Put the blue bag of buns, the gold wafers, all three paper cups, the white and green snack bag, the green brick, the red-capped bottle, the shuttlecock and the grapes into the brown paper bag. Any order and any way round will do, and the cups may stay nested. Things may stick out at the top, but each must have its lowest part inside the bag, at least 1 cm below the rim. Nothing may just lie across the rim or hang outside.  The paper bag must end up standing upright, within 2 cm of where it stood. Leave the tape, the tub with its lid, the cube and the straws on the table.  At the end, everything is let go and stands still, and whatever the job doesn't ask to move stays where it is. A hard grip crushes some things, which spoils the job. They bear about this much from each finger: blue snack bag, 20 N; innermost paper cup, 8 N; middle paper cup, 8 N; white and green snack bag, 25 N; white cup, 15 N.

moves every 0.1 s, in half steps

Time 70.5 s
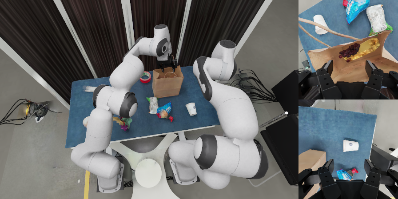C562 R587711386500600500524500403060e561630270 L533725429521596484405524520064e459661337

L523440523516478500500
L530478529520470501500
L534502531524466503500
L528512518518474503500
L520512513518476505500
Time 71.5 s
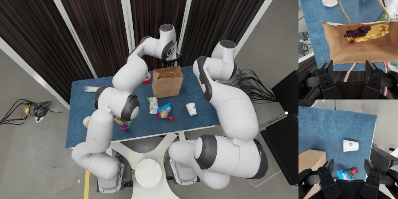C562 R587711386500600500524500403060e561630270 L541722438521597508402521498064e461659333

L503502507512484504500
L503500505512484504500
L502500502510486501500
L502500502510488501500
L498500498506492501500
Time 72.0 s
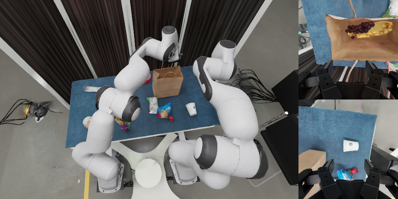C562 R587711386500600500524500403060e561630270 L542722440520597514402521492064e463658332

L494498497506494501500
L495496495504496501500
L495496495504496501500
L495496493504496501500
L495498493
L495498493
L497498495
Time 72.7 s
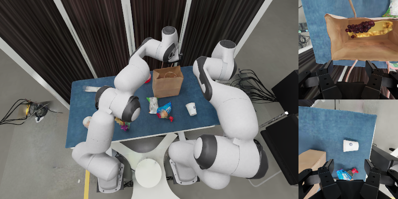C562 R587711386500600500524500403060e561630270 L542722440519597514403521492064e462658332

L497498495
L497498495
L497498495
L497498495
L497498495
L497498493
L497498493
L499498494
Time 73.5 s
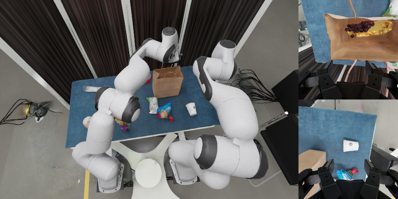C562 R587711386500600500524500403060e561630270 L542722440519597516403520491064e463657331

hold
hold
hold
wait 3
L494498499
L486498498
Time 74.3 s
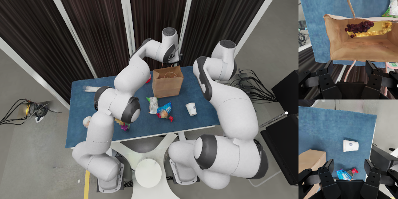C562 R587711386500600500524500403060e561630270 L541722439519597517403520491064e462656330

L473498494
L467498493
L465498491
L469498490
L473498490
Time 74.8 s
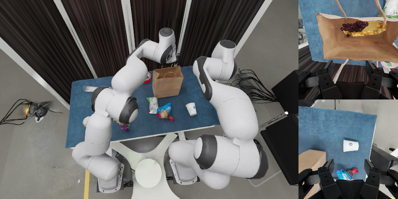C562 R587711386500600500524500403060e561630270 L536722439518597517403520489064e460653328

L477500491
L479500493
L483500494
L484500496498506498500
L486500496498506498500
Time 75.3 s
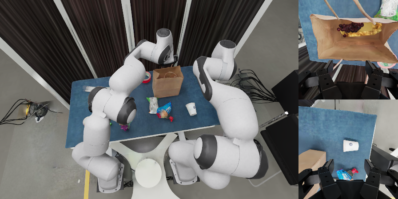C562 R587711386500600500524500403060e561630270 L533722438517597517403519488064e458650326

L492500497498506498500
L496498497498506498500
L498498500499506496500
L500498500499506496500
L500498500499506496500
L500498500499506496500
L500498500499506496500
R496502499500504500525 L491496495498506498520
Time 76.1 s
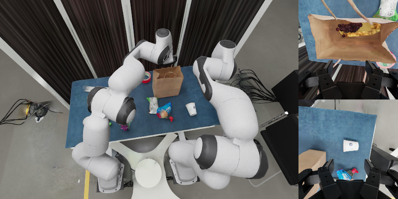C562 R587711386500600500524500403061e561630270 L532722438517597517403519488064e457649326

R494506499500508502525 L481494489498506498520
R488512500498520502522 L457488474496504497520
R480520499497530504510 L437482463496502499508
R478518501497528504500 L441482463
R473520502497530506500 L431482456496502499500
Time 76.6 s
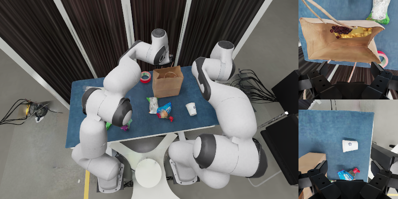C562 R586713386501600498515498401084e560630271 L523720434515597517403517486084e454645322

R469520504497534508500 L428484449494504499500
R467522503497538510500 L423486445494502499500
R471518504497532510500 L442490455496504497500
R469518504497532508500 L440490453496504497500
R467518503497536508500 L438490451497504495500
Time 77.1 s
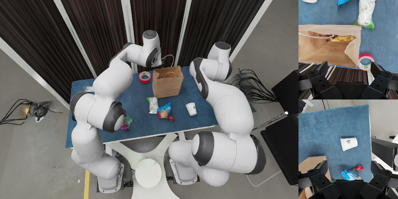C562 R583716385499600495498495400084e559630273 L510718427512598515402515484084e447638313

R463520505497540510500 L431490448494502497500
R469516504499532508500 L445492458497502495500
R469518504497532508500 L441490457497502495500
R469520504497534508500 L440490453496504497500
R465522503495538509500 L430490450494504497500
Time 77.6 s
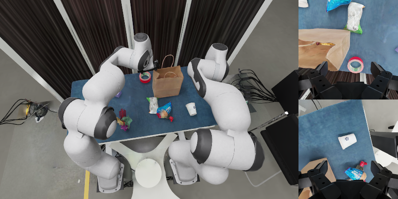C562 R579719385497600493481492402084e558629276 L497717419511599513403513481084e441633305

R469516504497532508500 L447490460496504497500
R469516506497532508500 L443490458496502497500
R467518505497534508500 L442490453
R463520505495538507500 L433490448494502497500
R467516503497532508500 L447490458496504497500
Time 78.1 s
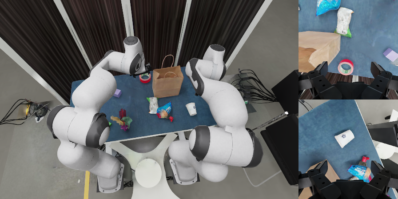C562 R576723385494599490465489407084e558629278 L485717412509599512403512479084e436630296

R467518503495532507500 L442488455496504497500
R467518503495536507500 L438488453496504497500
R465520503495538505500 L431488448494502499500
R469516504495532505500 L446488456494504499500
R467516505495532505500 L442486455496504499500
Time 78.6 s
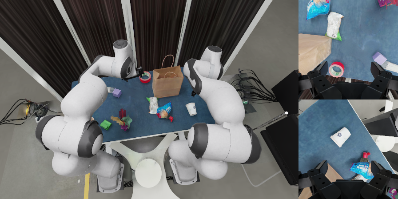C562 R573726385492599488451486414084e557628280 L473717405509599510403511477084e431629288

R465516505495534505500 L438486455496504499500
R465518505495538505500 L426488449496504501500
R469516504495532505500 L441488459
R469516504495532505500 L435486459498504502500
R467518503493536505500 L431484456497504504500
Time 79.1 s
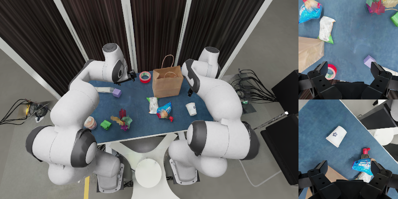C562 R570729385490598485437482425084e556628283 L461716397509599508404511474084e427628279

R463520505493540505500 L420484452495504505500
R467516505495532505500 L435484462497504506500
R467516505495532505500 L431484462497504506500
R467516505493534505500 L427484459499504506500
R465518503491538505500 L418484454497504508500
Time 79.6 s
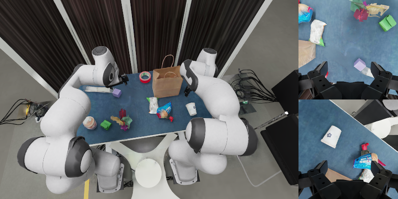C562 R566733385488598483425479438084e556628286 L448716390508600506404509472084e424629271

R469514504493532505500 L433484462499504506500
R467516503493532505500 L431482460499504506500
R465516505493534503500 L425482457499504506500
R463518505492538503500 L416482452497504508500
R467514505493532503500 L431482462497504506500
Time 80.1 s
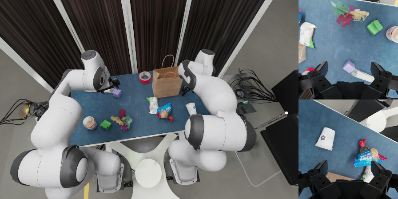C562 R563736385485597480415477452084e556628289 L435715382506600504405507470084e421630263

R467516505493532503500 L429482462497504506500
R465518505492536503500 L425482459499502508500
R463518505492540503500 L417482456497502508500
R459522504490544503500 L410482451497502508500
R457526504488546502500 L406480448497502508500
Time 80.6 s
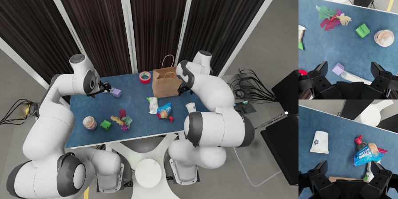C562 R559740385482596478407476471084e555628292 L422715375504600502405504468084e420632256

R463522505490540503500 L423480457499502508500
R461524505488544500500 L429480460499502506500
R457526506486548500500 L431482460499504508500
R453530505482554497500 L435484462499504508500
R449532505480556497500 L438484465497504508500
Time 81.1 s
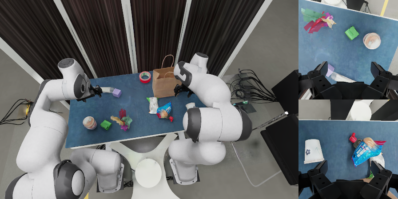C562 R554744385479594475403477494084e555628296 L411715369502600501406502466084e420634250

R449534505480556497500 L451482473499504506500
R451532507480556497500 L462482481499504506500
R450532509480556497500 L473482488499504506500
R450530509478556495500 L481482491499504506500
R450528511478556495500 L483482494499506504500
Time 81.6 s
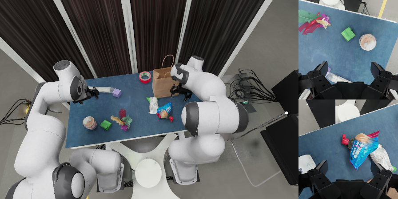C562 R547752384475592469406484531084e555629303 L407715365502600501406502466084e420635247

R450526511478554495500 L482482495499506504500
R460516514484540498500 L482482495499504504500
R462514515486536498500 L484480496499504506500
R461510517486534498500 L484480496499504506500
R463508517488532498500 L484480496499504506500
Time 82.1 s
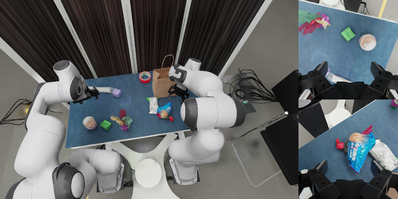C562 R543757384472590466415492551084e555630308 L407715365502600501406502466084e420635247

R463506517490528499500 L484480496499504506500
R463506517490526499500 L484480496499504506500
R465506517490526499500 L486480496499504504500
R465504517490524499500 L490482499
R465504517490524499500 L494488501
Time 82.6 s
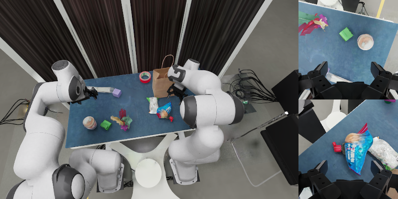C562 R540759384470589464421498561084e554631311 L405714364501600501406501467084e420635246

R467502518492520499500 L497492504
R469500518494518501500 L499494504
R471498516498514502500 L499496504
R473496516498512502500 L499496504
R476494515500510502500 L499496504
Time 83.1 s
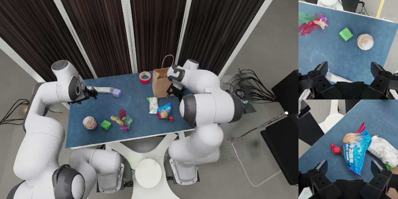C562 R539760384469588464424500565084e554632312 L405713364500600501406501467084e420635246

R476492515500510502500 L497496504
R476492515499508504500 L497496504
R476492515497508504500 L497496504
R476492513497508504500 L497496504
R476492513497508504500 L497496504
R476492513497508504500 L497496504
R476492513497508504500 L497498504
R476492513499508504500 L499500504
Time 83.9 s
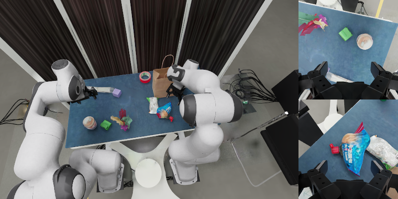C562 R538760385468588464425500566084e554632312 L405712364500600501405500467084e421635246

R480492511498506502500 L499502504
R487494508 L499504504
R493496505 L499504504
R495496503 L499504504
R496496501 L499504504
R496496501 L499504504
R496496501 L499504504
R496496501 L499504504
R496496501 L499504504
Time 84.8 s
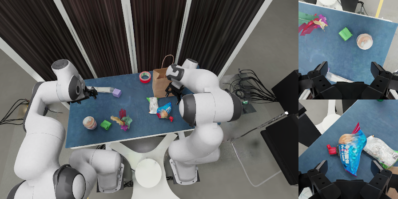C562 R537760386468588465426500567084e554632313 L405712364500600501405500468084e421635246

R496496501 L499502504
R498496500
hold
hold
hold
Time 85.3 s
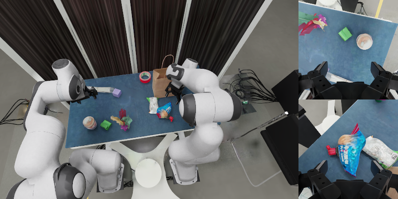C562 R536760386467587464426500568084e554632313 L405713365499600500405499467084e421635247

hold
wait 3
R498508500
R496516497502500500500
R494538497502502498500
R493560495505502497500
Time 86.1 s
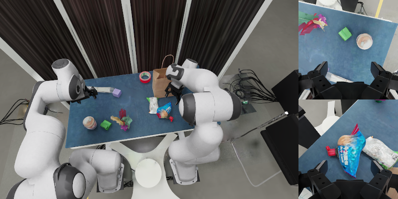C562 R536761386467587464427500568084e554632315 L405713365499600500405499467084e421635247

R491578493507502495500
R490584488507502495500
R491566489507500497500
R493554489507498497500
R495544493508498497500
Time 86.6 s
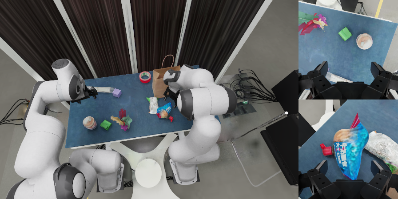C562 R534773385468588465428502570084e553635321 L405713365499600500405499467084e421635247

R495538493508498497500
R495532493508498499500
R495528493508496499500
R497526493508496499500
R497526493508496499500
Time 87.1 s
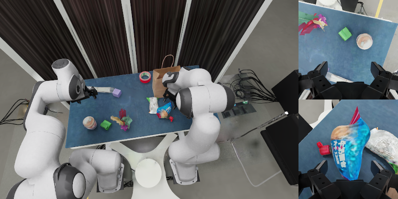C562 R533778385469589466429502570084e552636324 L405713365499600500405499467084e421635247

R497526493508496499500e485502504
R497524493508496501500e483502504
R499524494508496499500
R501518494508496499500
R503514494508496499500
